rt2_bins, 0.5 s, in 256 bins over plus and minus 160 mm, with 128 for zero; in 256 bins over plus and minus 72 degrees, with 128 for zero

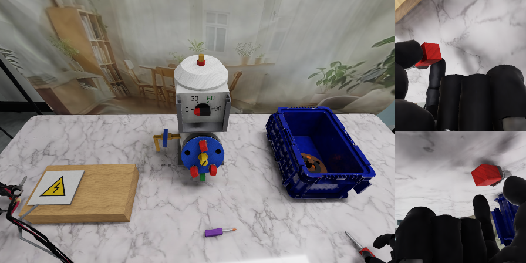R 292 -464 40, 63 33 -70, -46 89 0, 28, tips -16 -138 197, -5 -168 191, -30 -138 95, -13 -136 83, 2 -128 80. L 431 533 66, 48 -43 -76, 10 89 -44, 19, tips -29 153 183, -19 169 179, -29 139 86, -18 136 76, 1 130 70. Camera 166 -11 624, 68 0 -73, 0 -100 0

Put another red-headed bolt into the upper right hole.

0 129 129 111 129 128 119 167 127 129 128 128 128 128 128 128 128 128 128 128 128 128 128 129 120 152 131 122 126 255 128 128 128 128 128 128 128 128 128 128 128 128 128 128 128
